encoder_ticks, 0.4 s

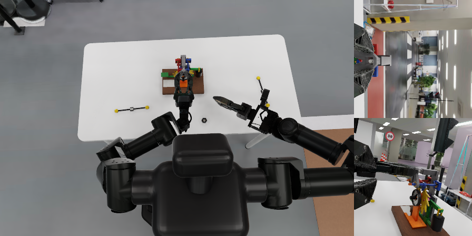R joints -15 -82 50 -122 -131 8 22, 389 -117 219, 51 85 -16, 9 -23 -97, 17. L joints -23 27 -63 -108 29 3 62, 529 23 206, 100 -2 -2, -2 -100 1, 26. Camera -24 57 1250, 30 0 -95, -2 -100 -1
1883,1118,2614,657,554,2142,2296,17,1782,2356,1337,819,2381,2079,2753,26

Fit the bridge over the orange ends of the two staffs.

1883,1118,2614,657,554,2142,2296,17,1780,2355,1338,821,2381,2079,2752,0
